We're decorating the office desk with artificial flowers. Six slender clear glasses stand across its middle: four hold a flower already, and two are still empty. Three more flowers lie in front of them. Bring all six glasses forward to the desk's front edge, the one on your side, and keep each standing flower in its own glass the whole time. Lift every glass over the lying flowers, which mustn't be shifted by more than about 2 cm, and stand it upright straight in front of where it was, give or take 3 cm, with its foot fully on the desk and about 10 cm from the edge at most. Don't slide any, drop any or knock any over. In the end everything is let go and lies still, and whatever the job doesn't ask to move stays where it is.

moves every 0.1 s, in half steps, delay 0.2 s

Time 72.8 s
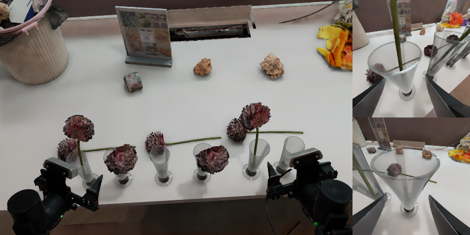C557 R557697345476534591597501525086 L434695340540532586590500457087

R501496502
hold
R503494487 L496492488
R506490475 L492486478
R509484451 L490478459
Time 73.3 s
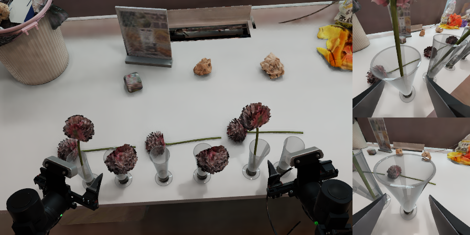C557 R557696345476532592597501525087 L434693340541531586590501457087

R511478437 L492472445
R505490455 L497486458
R499492454493498501500 L499494454493500501500
R499484447494500502500 L499486447494500499500
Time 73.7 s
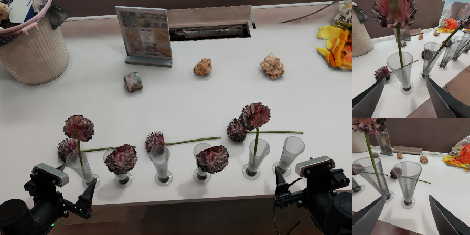C557 R559690338477529593597500524087 L433686333541528587590502457087

R499486454 L500488456
R497490458491498502500 L500490462490500500500
R495480458491498502500 L497478461492500499500
R495476468491498502500 L497470471
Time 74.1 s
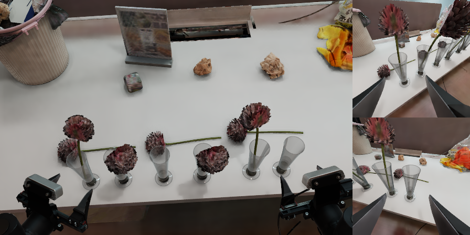C557 R560683329477528593597500524087 L433682324541528587590501457087

R496478480491500502500 L501474482494502499500
R497488490491500502500 L501480492
R499490496493500501500 L502484496
L500494497
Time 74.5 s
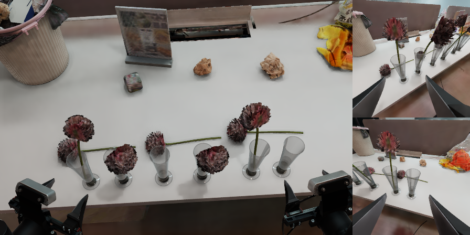C557 R559677324477529593597500524087 L433675320542529586590501456087

hold
hold
hold
hold
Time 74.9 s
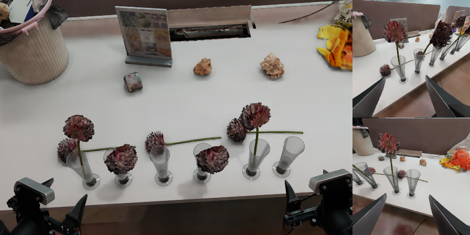C557 R559676324477531592597500524087 L433675320542529586590500456087

hold
hold
hold
hold
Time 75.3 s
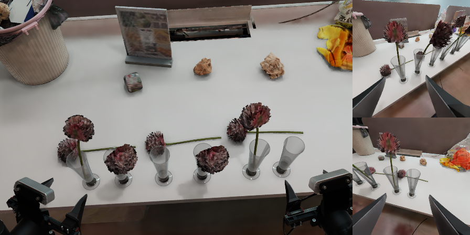C557 R559677324477531592597501524087 L433674320542530586590501456087

hold
hold
hold
hold
